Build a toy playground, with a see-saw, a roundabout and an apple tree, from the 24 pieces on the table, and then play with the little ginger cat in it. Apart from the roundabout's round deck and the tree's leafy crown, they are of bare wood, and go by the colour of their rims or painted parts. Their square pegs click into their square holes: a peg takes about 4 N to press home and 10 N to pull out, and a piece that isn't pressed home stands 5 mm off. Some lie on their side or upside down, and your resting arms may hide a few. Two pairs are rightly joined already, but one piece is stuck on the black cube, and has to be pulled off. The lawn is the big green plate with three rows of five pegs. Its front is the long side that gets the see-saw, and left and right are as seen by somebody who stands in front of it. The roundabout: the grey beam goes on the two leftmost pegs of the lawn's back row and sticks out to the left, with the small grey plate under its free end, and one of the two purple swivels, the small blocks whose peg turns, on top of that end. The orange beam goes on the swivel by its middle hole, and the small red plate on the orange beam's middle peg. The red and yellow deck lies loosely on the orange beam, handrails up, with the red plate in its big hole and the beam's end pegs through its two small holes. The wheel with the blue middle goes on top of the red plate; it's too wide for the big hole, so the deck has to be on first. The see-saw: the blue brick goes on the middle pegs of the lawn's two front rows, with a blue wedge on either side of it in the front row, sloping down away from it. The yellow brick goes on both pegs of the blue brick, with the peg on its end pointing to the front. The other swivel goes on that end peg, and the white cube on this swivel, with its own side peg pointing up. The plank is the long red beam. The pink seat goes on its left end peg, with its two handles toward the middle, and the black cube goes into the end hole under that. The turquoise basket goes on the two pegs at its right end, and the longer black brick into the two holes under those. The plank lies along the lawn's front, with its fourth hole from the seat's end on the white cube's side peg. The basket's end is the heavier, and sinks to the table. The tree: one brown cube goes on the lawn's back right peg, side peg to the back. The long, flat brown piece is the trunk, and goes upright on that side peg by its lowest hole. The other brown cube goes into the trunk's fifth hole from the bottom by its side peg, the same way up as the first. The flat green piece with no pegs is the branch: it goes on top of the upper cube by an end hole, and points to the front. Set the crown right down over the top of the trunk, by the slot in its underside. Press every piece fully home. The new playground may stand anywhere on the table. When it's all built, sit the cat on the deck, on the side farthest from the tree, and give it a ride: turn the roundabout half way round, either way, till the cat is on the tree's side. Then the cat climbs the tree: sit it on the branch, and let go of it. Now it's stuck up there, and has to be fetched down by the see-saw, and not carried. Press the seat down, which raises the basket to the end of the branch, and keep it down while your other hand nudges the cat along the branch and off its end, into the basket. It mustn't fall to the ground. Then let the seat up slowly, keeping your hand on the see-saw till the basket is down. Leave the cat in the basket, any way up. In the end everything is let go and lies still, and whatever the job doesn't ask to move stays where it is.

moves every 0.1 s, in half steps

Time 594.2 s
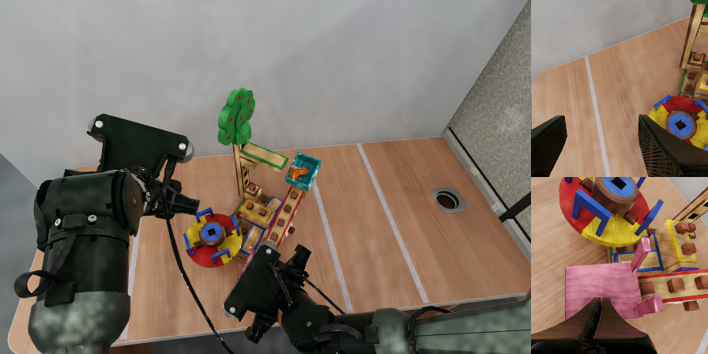C553 R497642299466574558553464577000 L452600318481578560596527496058

R477452510507496509500 L412570515499424458500
R479450510507496509500 L418566511500430462500
R479450510505496509500 L433556507499442470500
R479450510505496509500 L443546502503452474500
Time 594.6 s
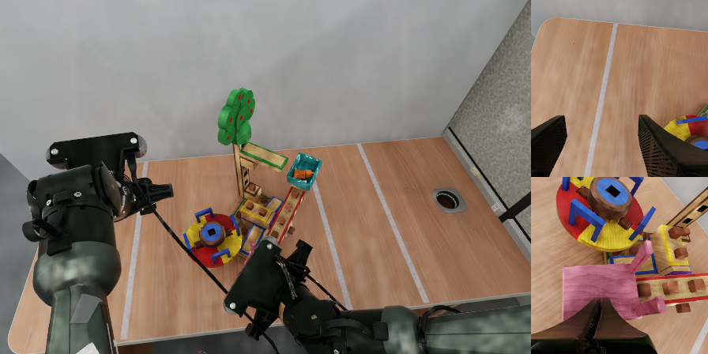C553 R498639299466574558553464577000 L439611319475584549594509532058

R479452510507496509500 L458536501502464480500
R479452512507496507500 L466530500502472484500
R481452512507496509500 L477520504503480490500
R481450512507496509500 L485514504503486492500
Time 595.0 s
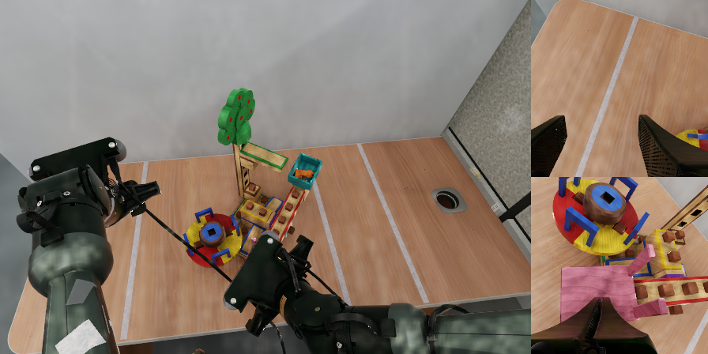C553 R498637300465574558553464577000 L434615318474585545589502546058

R481450512507496509500 L491510507503492494500
R483452512507496507500 L493508507
R482452514507496507500 L495506508
R482452514507496509500 L497506508
